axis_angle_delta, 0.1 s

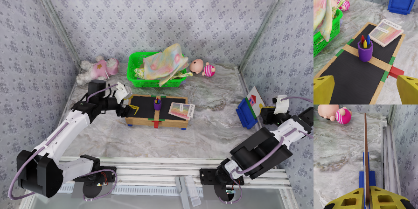R 275 -502 188, 86 10 -50, 12 -99 0, 3. L 277 116 218, 40 -79 -47, -89 -46 1, 69. Camera -171 -8 869, 56 2 -83, 3 -100 -1

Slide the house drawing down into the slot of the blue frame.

right position: -0.3 -0.3 1.1; rotation: -0.04 0.02 -1.00 0.5; gripper: 0.0
left position: 0.0 0.0 0.0; rotation: -0.58 0.07 -0.81 0.1; gripper: 7.0
